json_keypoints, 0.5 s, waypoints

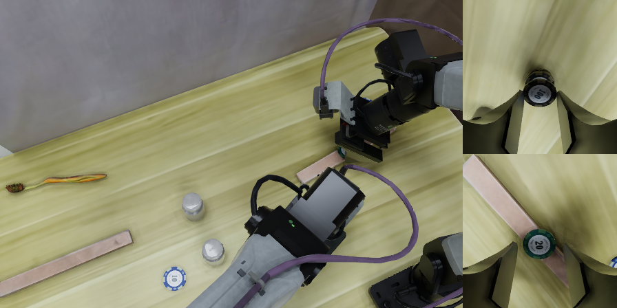R 274 -266 33, 25 42 -87, 85 -53 -2, 55. L 134 -59 57, 14 -33 -93, -92 -38 0, 39. Camera 56 80 702, 40 -18 -90, -41 -91 0
{"right": {"points": [244.8, -316.6, 137.4, 242.8, -246.2, 33.3, 305.9, -286.2, 31.9]}, "left": {"points": [117.0, -19.0, 168.8, 106.4, -70.0, 56.7, 161.1, -47.4, 56.9]}}

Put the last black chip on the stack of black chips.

{"right": {"points": [243.4, -316.4, 132.1, 241.9, -246.5, 27.9, 304.3, -285.4, 26.9]}, "left": {"points": [116.4, -17.9, 151.4, 109.9, -62.3, 37.7, 152.3, -44.8, 37.7]}}
